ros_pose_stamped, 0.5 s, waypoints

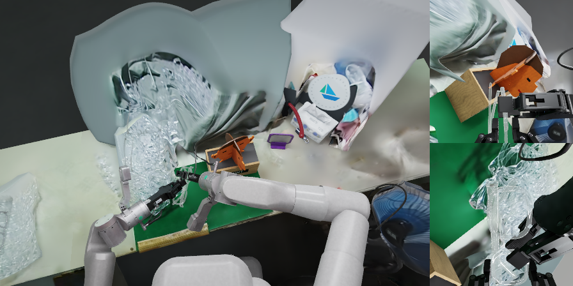R 424 66 184, 43 50 -75, 7 81 58, 46. L 402 87 176, 59 -79 -18, -43 -50 75, 17. Camera 73 -12 1133, 44 -2 -90, -6 -100 -1
right_pose: {position: {x: 0.4238, y: 0.0661, z: 0.1839}, orientation: {x: 0.100, y: 0.931, z: 0.288, w: 0.202}}
right_gripper: {position: 0.0458}
left_pose: {position: {x: 0.4020, y: 0.0874, z: 0.1761}, orientation: {x: 0.769, y: -0.021, z: 0.397, w: 0.500}}
left_gripper: {position: 0.0171}

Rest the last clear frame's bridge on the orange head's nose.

right_pose: {position: {x: 0.4238, y: 0.0661, z: 0.1839}, orientation: {x: 0.100, y: 0.930, z: 0.289, w: 0.203}}
right_gripper: {position: 0.0000}
left_pose: {position: {x: 0.3847, y: 0.1130, z: 0.1825}, orientation: {x: 0.769, y: -0.026, z: 0.403, w: 0.496}}
